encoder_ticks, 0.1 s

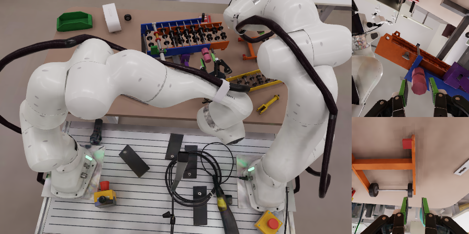R joints 41 21 -31 -107 -24 123 -72, 625 -380 72, 8 -50 -86, 99 17 0, 24. L joints -64 29 -20 -106 92 76 15, 352 -122 186, 96 28 0, -24 83 -51, 38. Camera -258 -27 1010, 40 1 -92, 6 -100 1
2512,2289,1699,825,1769,3445,1224,24,1320,2379,1824,840,3092,2917,2218,38

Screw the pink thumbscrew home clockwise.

2512,2289,1699,825,1769,3445,1224,24,1320,2380,1825,837,3093,2916,1920,38
